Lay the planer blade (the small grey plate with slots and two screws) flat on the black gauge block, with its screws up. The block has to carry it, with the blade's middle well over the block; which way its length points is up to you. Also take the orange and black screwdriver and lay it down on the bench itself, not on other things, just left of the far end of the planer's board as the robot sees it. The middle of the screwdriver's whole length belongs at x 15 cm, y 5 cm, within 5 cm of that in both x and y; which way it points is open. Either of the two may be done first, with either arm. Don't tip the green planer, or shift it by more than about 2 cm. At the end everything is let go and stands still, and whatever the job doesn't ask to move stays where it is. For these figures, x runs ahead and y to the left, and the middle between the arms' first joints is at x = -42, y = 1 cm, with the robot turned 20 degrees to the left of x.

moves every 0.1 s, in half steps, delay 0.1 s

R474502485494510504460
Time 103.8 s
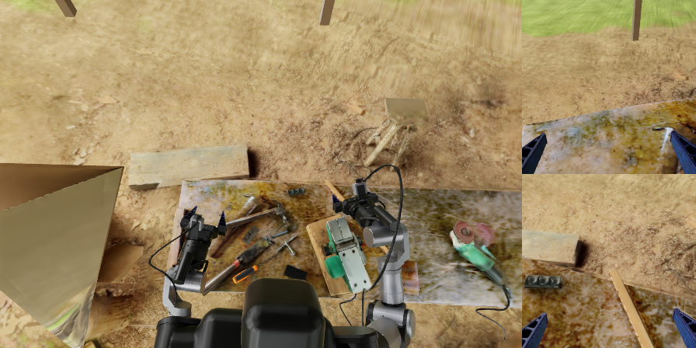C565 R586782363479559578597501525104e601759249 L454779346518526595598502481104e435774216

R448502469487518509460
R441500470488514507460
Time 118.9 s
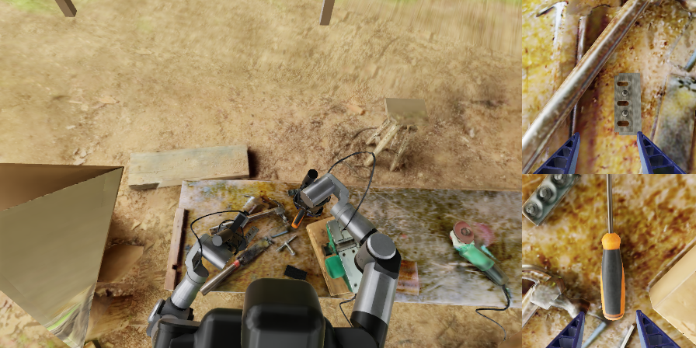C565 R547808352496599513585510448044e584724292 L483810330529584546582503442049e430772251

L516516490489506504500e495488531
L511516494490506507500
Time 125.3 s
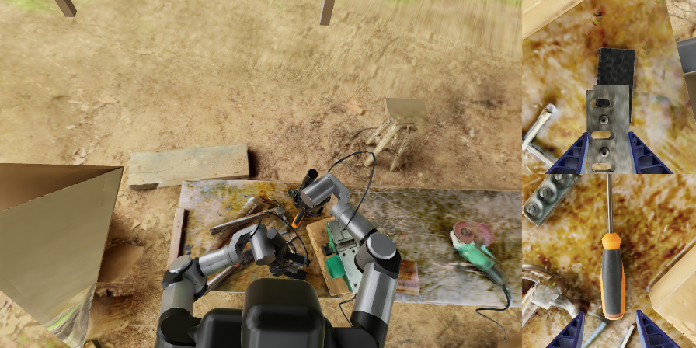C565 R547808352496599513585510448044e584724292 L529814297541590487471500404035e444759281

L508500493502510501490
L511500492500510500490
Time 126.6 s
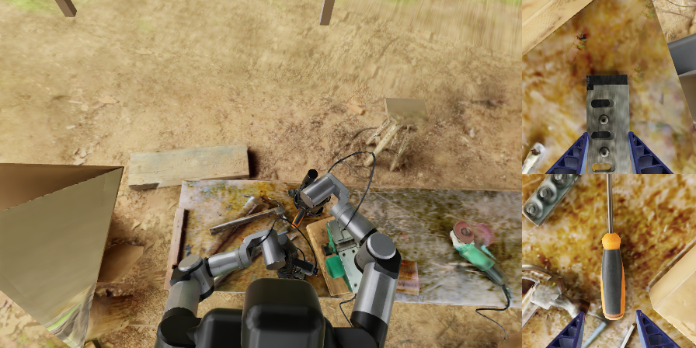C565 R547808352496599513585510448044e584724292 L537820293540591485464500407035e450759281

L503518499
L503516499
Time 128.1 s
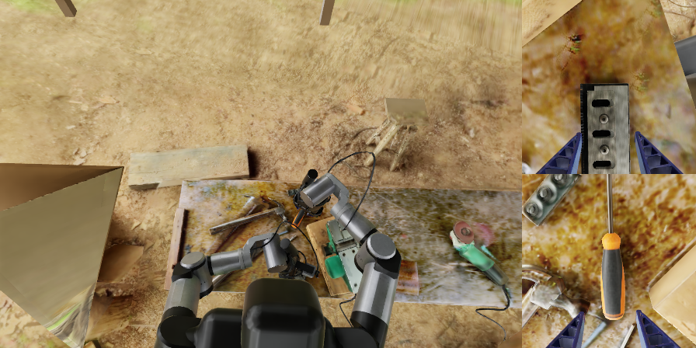C565 R547808352496599513585510448044e584724292 L539827292540591485465500407046e451757283

hold
hold
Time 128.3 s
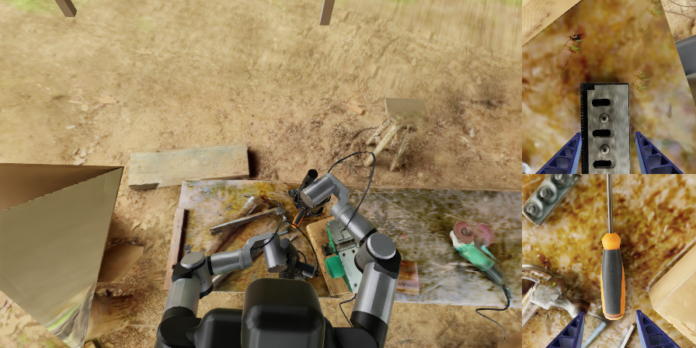C565 R547808352496599513585510448044e584724292 L539827292539591485465500407046e451757283

L490460502
L481422507
L482402514
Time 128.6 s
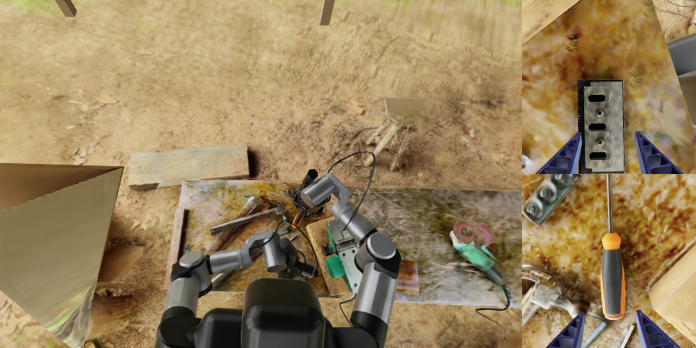C565 R547808352496599513585510448044e584724292 L537822292539591484465499407046e450756284

L484404510
L492442507
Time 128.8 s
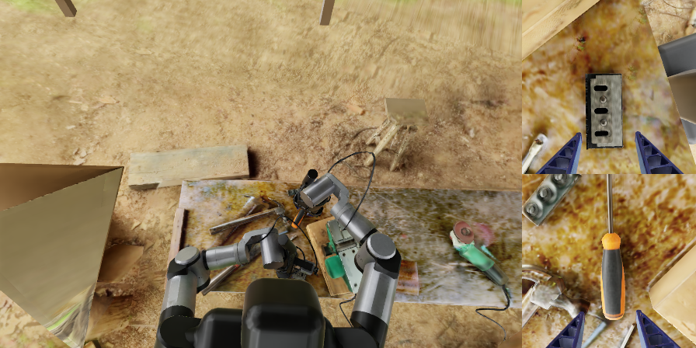C565 R547808352496599513585510448044e584724292 L536814292539591485465499406046e448754286

L497482505
hold
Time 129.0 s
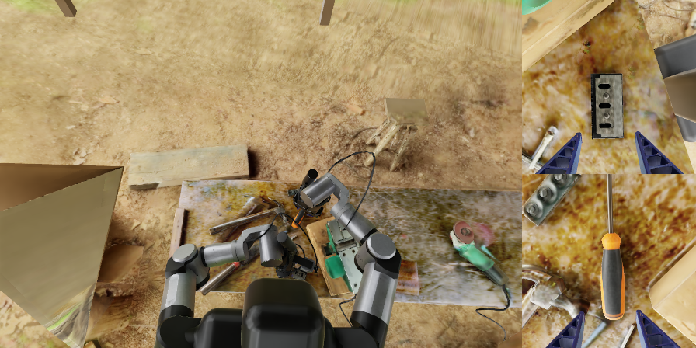C565 R547808352496599513585510448044e584724292 L535807293540591485464500407046e447751288

hold
hold
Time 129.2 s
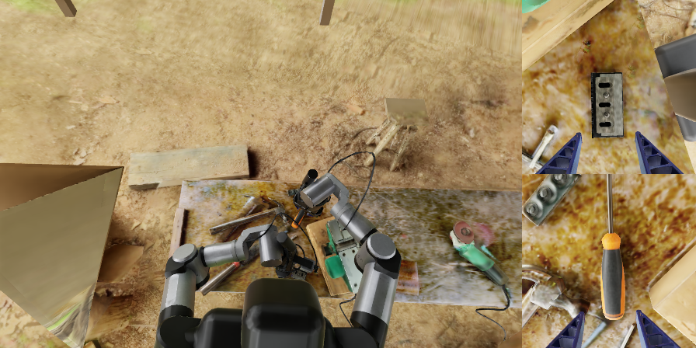C565 R547808352496599513585510448044e584724292 L535807293540591485464500407046e447751288

hold
hold
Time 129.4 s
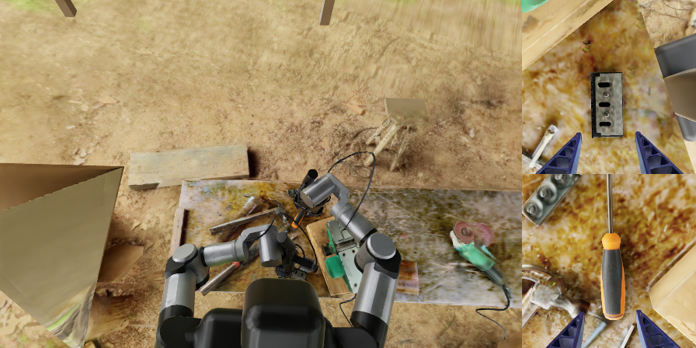C565 R547808352496599513585510448044e584724292 L535807293539591485464500407046e447751288

hold
hold
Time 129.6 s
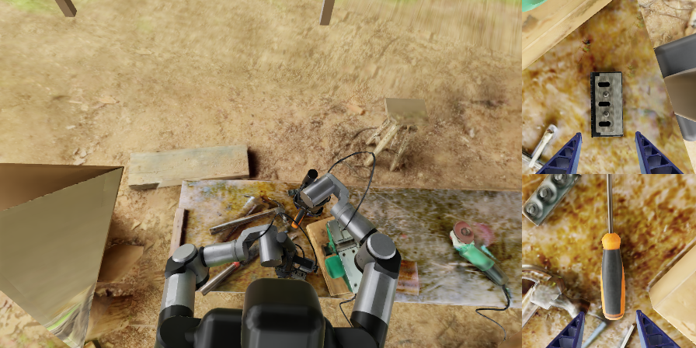C565 R547808352496599513585510448044e584724292 L534807293539591485464500407046e447751288

hold
hold
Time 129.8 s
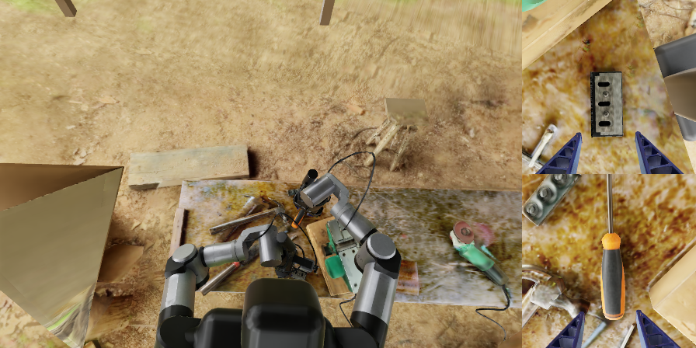C565 R547808352496599513585510448044e584724292 L534807293539591485464500407046e447751288

hold
hold
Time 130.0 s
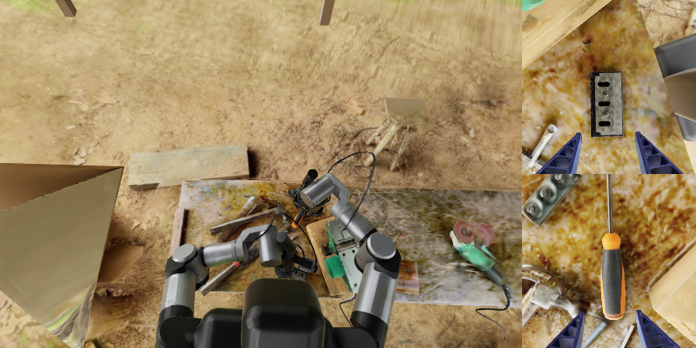C565 R547808352496599513585510448044e584724292 L534807293539591485464500407046e447751288

hold
hold
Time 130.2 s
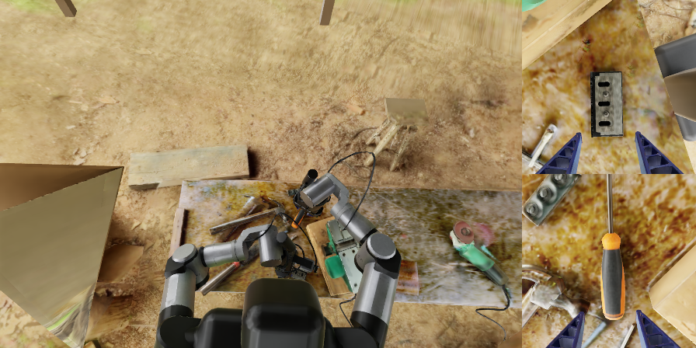C565 R547808352496599513585510448044e584724292 L534807293539591485464500407046e447751288

done
